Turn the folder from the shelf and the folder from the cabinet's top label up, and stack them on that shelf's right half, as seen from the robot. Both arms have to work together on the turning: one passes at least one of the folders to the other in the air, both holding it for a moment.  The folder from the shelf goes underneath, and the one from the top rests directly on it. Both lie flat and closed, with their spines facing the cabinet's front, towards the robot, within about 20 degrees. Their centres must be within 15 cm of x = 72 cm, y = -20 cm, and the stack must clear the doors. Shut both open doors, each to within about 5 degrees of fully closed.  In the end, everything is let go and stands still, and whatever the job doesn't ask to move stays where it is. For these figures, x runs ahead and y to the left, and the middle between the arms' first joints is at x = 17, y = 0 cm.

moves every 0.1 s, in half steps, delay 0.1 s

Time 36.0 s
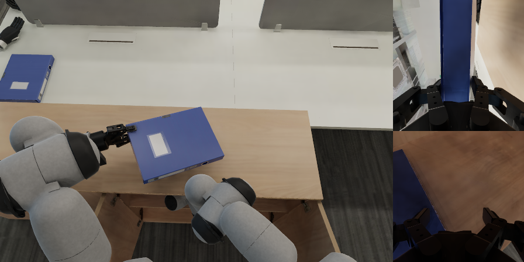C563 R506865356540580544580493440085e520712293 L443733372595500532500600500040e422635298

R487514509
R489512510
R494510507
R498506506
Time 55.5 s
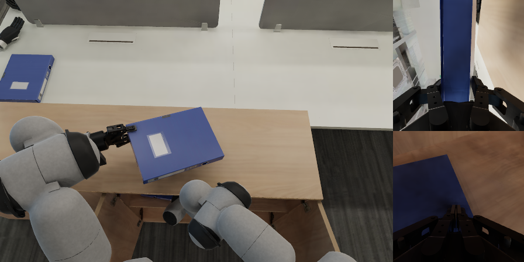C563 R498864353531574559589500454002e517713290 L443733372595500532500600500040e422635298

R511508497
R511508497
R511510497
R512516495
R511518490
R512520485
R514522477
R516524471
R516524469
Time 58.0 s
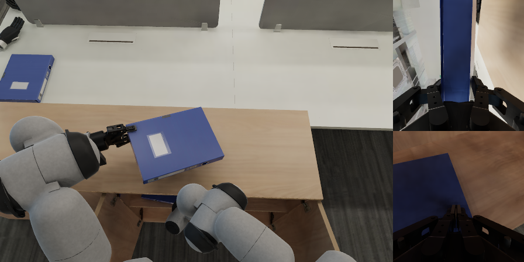C563 R499864345530573562589501455002e514710288 L443733372595500532500600500040e422635298

R520516439492502500499
R518516445494500500499
R516514444
R516510444
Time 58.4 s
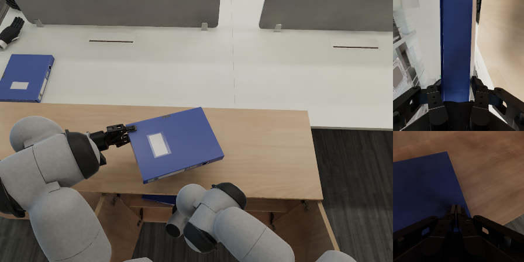C563 R500864341530573561589501455002e513708288 L443733372595500532500600500040e422635298

R516510446
R514508446
R513510450
R512514454
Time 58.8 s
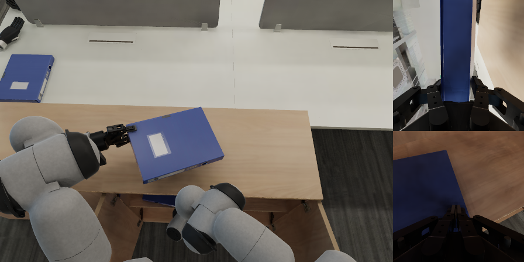C563 R501864338530574561589501455002e512707287 L443733372595500532500600500040e422635298

R511514459
R509514465
R509514467
R508516469
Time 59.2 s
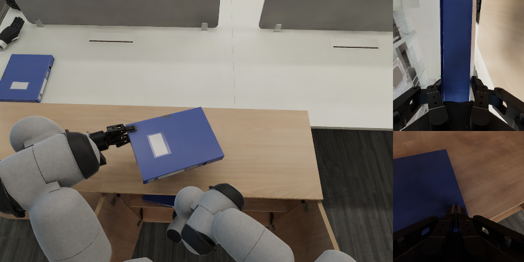C563 R501864337530574561589501455002e512707287 L443733372595500532500600500040e422635298

R500500500500500500499
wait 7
R499486504502500499499
R498472506507500496499
R495472526507500496499
R496474540505500497499
R497482534
R498488541
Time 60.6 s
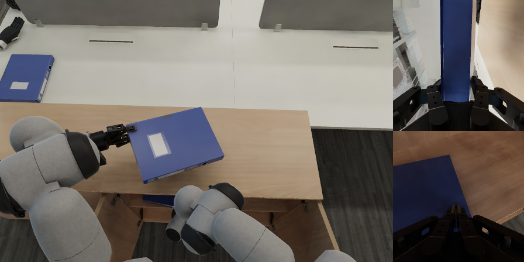C563 R500861340530572563589503454002e512706287 L443733372595500532500600500040e422635298

R500494541
R498500541
R498502539
R497504528
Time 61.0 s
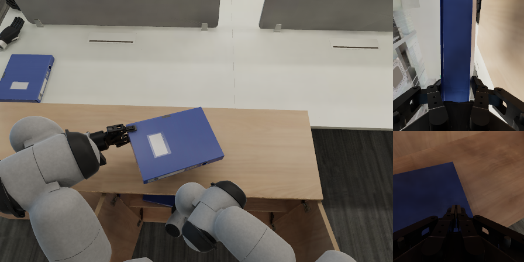C563 R500860345531571563589503454002e513705289 L443733372595500532500600500040e422635298

R497514518
R497522512494498498499
R498524508494498498499
R500530508494498498499
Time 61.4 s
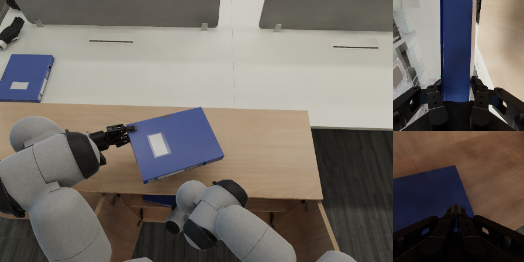C563 R500860347530572563589503454002e514706290 L443733372595500532500600500040e422635298

R499534510492498500499
R500532508492498500499
R500528508494498498499
R500522508
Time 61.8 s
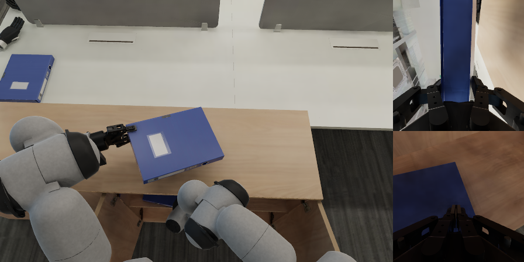C563 R500862347530573561589502454002e515707290 L443733372595500532500600500040e422635298

R496518507
R497516505
R497516505
R499516504
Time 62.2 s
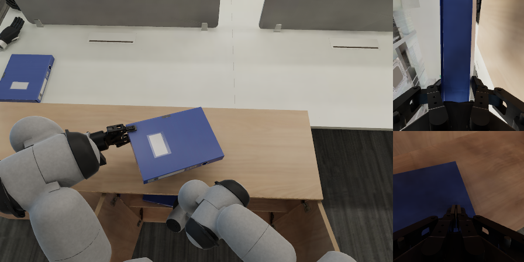C563 R500862347529573561589502455002e515708290 L443733372595500532500600500040e422635298

R501512502
R501508502
hold
hold
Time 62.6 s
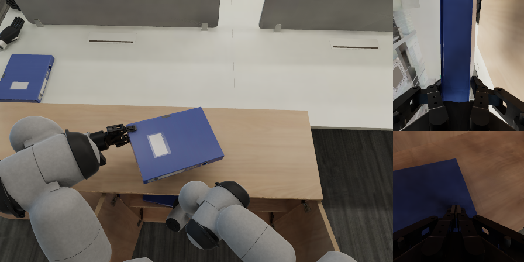C563 R500864348530574561589501455002e516710290 L443733372595500532500600500040e422635298

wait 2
R501504498
R501510498
R502514492
R503516488
R505518481
R505518472
R505518472
R507520465
R509520457
R509522457
R509522449
R511520443
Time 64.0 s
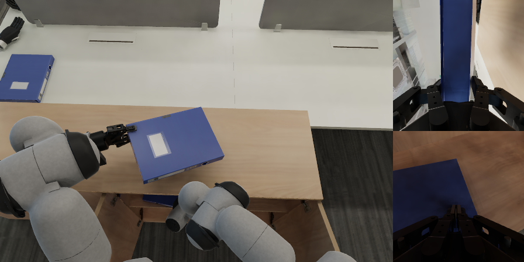C563 R500864348530573561590500456002e515710289 L443733372595500532500600500040e422635298

R511520443
R513518435
R514520429
R514518431
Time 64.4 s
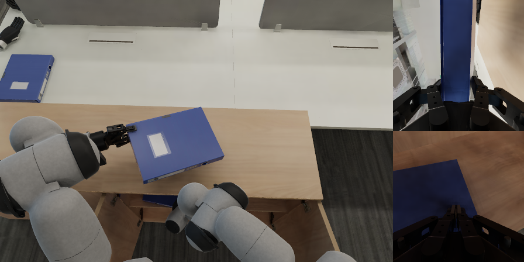C563 R500864347530572562590501456002e515710289 L443733372595500532500600500040e422635298

R515516425495502503499
R517512420495502503499
R518510422493502504499
R519506420493502504499e488476497
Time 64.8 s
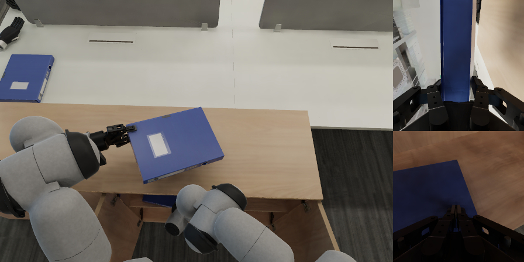C563 R500864345531571563590501456002e514710288 L443733372595500532500600500040e422635298

R519506420493502504499
R518508424493502504499
R517506426493502502499
R517504426495502503499
